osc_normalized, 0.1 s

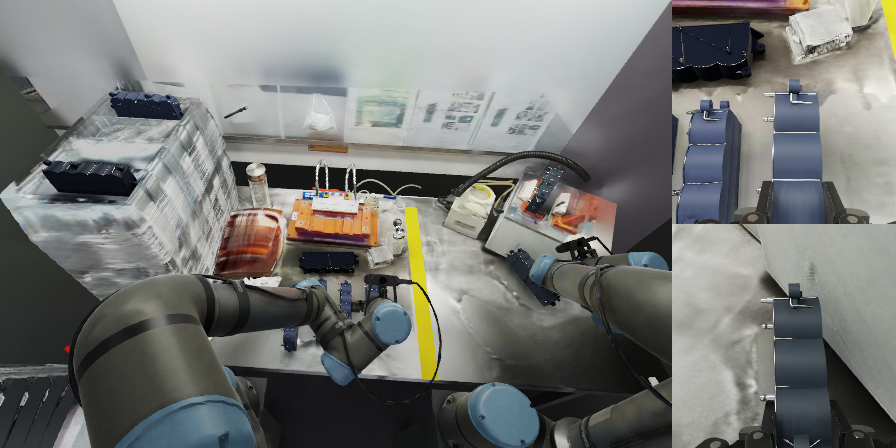R 420 -590 94, 46 20 -86, 39 -92 0, 35. L 274 -59 105, 54 -1 -84, -1 -100 0, 34. Camera -125 52 947, 63 1 -77, 6 -100 3

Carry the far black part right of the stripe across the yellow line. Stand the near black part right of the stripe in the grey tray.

[-0.020, 0.078, 0.075, 0.000, 0.001, -0.016, 1.00, 0.021, 0.021, 0.175, 0.001, 0.000, 0.022, 1.00]
